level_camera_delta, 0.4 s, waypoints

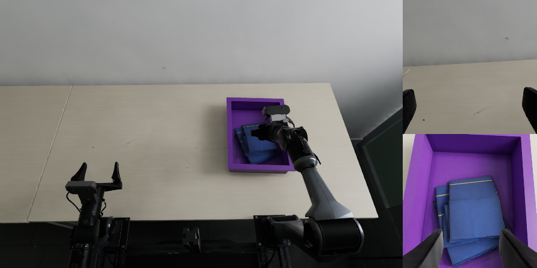R 247 748 429, 0 82 57, 100 0 1, 52. L -350 745 287, -4 10 99, 100 6 4, 100. Camera 968, 0 87 49, 100 1 0

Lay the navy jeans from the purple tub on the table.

R495509527478499500499
